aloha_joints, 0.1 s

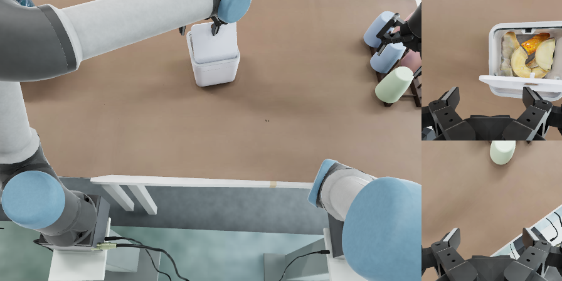R joints -203 -117 116 -89 -90 17, 326 -406 313, 0 0 -100, -64 -77 0, 85. L joints -230 -70 84 -93 -84 -64, 495 73 217, -6 21 -98, 23 -95 -22, 85. Camera -179 21 920, 43 1 -90, 3 -100 0
[-4.010, -1.213, 1.462, -1.621, -1.474, -1.114, 1.00, -3.542, -2.041, 2.026, -1.551, -1.576, 0.290, 1.00]

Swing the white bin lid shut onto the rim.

[-3.958, -1.145, 1.421, -1.659, -1.464, -1.063, 1.00, -3.542, -2.041, 2.026, -1.551, -1.576, 0.290, 1.00]
